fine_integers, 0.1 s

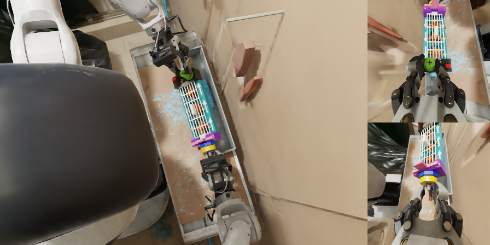R 316 -26 182, -1 87 -49, 100 3 2, 21. L 298 247 225, 31 -81 -50, -87 -3 -48, 23. Camera 216 -62 1056, 5 18 -98, 97 -25 0
31567,-2624,18151,-15493,-16041,-9219,2086,29771,24652,22478,15430,-19528,13658,2293

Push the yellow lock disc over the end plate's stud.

31529,-2156,18124,-15501,-16013,-9200,2074,29776,24634,22475,15452,-19506,13670,0
